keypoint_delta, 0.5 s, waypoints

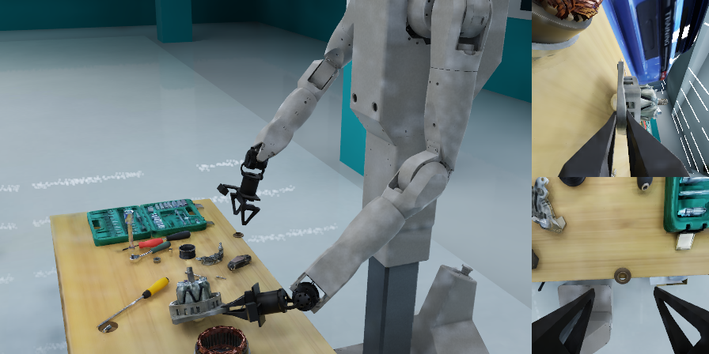R -88 855 1942, -27 96 -9, -33 0 94, 87. L -102 867 1375, -97 23 10, -19 -92 35, 14. Base. Camera 926, 0 34 94, 100 0 0

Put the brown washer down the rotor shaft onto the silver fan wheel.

R500516498502501495499501504 L500500500502512495497487505 B500500500
